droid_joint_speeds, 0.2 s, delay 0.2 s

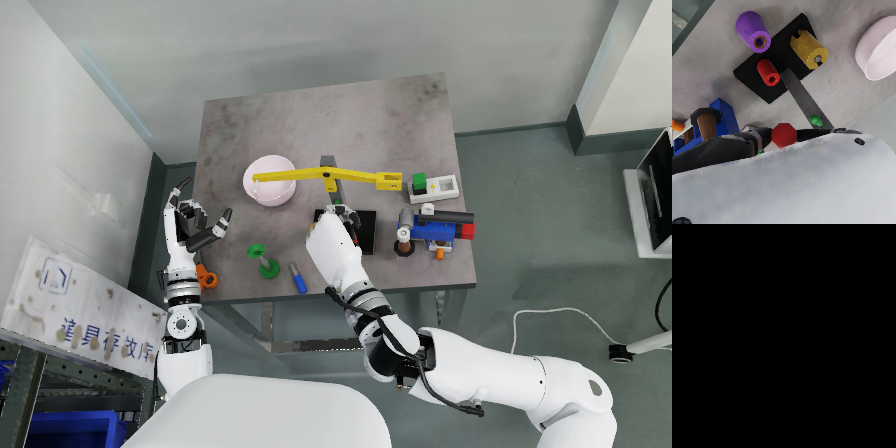R joints -61 -25 60 -126 86 5 60, 476 10 167, 54 8 -83, 48 78 39, 16, tips -38 130 188, -45 166 207, -50 121 152, -70 125 143, -91 130 136. L joints -19 -1 12 -93 -5 3 3, 563 282 152, 74 -58 35, 57 81 13, 100, tips 19 64 198, 18 194 209, 33 118 159, 55 122 155, 77 127 151. Camera 123 -129 908, 44 18 -88, 9 -98 -15

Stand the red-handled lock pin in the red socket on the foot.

[0.24, 0.19, -0.12, -0.04, 0.19, 0.43, 0.31, 0.90, 0.000, 0.000, 0.000, 0.000, 0.000, 0.000, 0.000, 0.000, 0.000, 0.000, 0.000, 0.000, 0.000, 0.000, 0.000, 0.00, 0.00, 0.00, 0.00, 0.00, 0.00, 0.00, 0.00, 0.000, 0.000, 0.000, 0.000, 0.000, 0.000, 0.000, 0.000, 0.000, 0.000, 0.000, 0.000, 0.000, 0.000, 0.000]
